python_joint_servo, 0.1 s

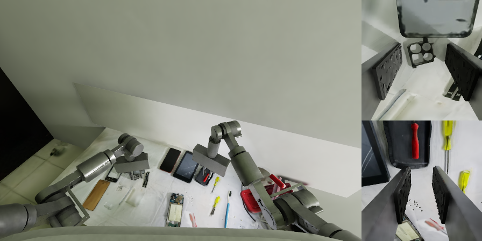R joints 141 -100 -107 -50 7 101 53, 507 -135 103, 0 0 -100, -55 -84 0, 22. L joints -118 -95 132 -59 -15 83 -49, 541 245 13, 0 0 -100, 18 -98 0, 45. Torso joints 57. Base. Camera 59 -2 904, 73 1 -69, 2 -100 1
right.servo_j([2.458, -1.744, -1.873, -0.877, 0.131, 1.770, 0.927])
right.gripper.move(0.022)
left.servo_j([-2.058, -1.658, 2.310, -1.021, -0.263, 1.452, -0.856])
left.gripper.move(0.045)
torso.move(0.057)
base.move(0.000, 0.000, 0.000)

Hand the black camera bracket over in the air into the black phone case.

right.gripper.move(0.021)
left.servo_j([-2.058, -1.659, 2.310, -1.019, -0.263, 1.449, -0.856])
